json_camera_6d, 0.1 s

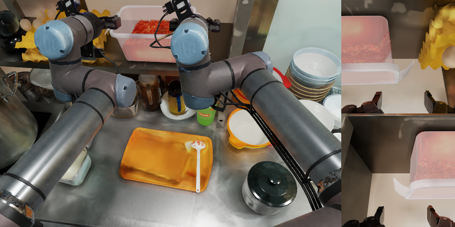R 80 -288 752, 14 -50 86, -99 -8 12, 70. L -214 -311 791, 14 -50 85, -99 -8 12, 70. Camera 957, -5 -60 -80
{"right": {"position": [0.080, -0.288, 0.752], "rotation": [-0.006, 0.865, 0.501, -0.990, -0.076, 0.118], "gripper": 0.070}, "left": {"position": [-0.214, -0.311, 0.791], "rotation": [-0.009, 0.859, 0.511, -0.989, -0.082, 0.119], "gripper": 0.070}}

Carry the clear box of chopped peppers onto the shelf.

{"right": {"position": [0.070, -0.267, 0.671], "rotation": [-0.016, 0.897, 0.443, -0.990, -0.076, 0.118], "gripper": 0.070}, "left": {"position": [-0.226, -0.289, 0.714], "rotation": [-0.020, 0.895, 0.446, -0.990, -0.078, 0.114], "gripper": 0.070}}
